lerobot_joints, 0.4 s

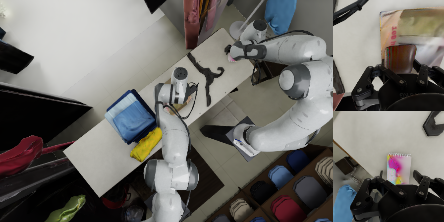R joints -35 30 1 -124 -2 153 12, 471 -658 11, 0 0 -100, 67 74 0, 87. L joints -47 57 2 -70 -2 126 -42, 526 -190 22, -1 1 -100, 3 100 1, 81. Camera 385 9 1129, 6 -4 -100, -63 -78 0
{"right_j1.pos": -34.8, "right_j2.pos": 29.9, "right_j3.pos": 1.5, "right_j4.pos": -123.6, "right_j5.pos": -2.4, "right_j6.pos": 153.0, "right_j7.pos": 12.2, "right_grip.pos": 100, "left_j1.pos": -46.8, "left_j2.pos": 57.3, "left_j3.pos": 1.7, "left_j4.pos": -69.6, "left_j5.pos": -2.2, "left_j6.pos": 126.2, "left_j7.pos": -42.0, "left_grip.pos": 92}

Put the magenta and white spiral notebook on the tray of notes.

{"right_j1.pos": -34.8, "right_j2.pos": 30.3, "right_j3.pos": 1.4, "right_j4.pos": -123.3, "right_j5.pos": -2.2, "right_j6.pos": 153.1, "right_j7.pos": 12.4, "right_grip.pos": 38, "left_j1.pos": -46.7, "left_j2.pos": 58.0, "left_j3.pos": 1.6, "left_j4.pos": -68.6, "left_j5.pos": -2.2, "left_j6.pos": 126.2, "left_j7.pos": -41.8, "left_grip.pos": 100}
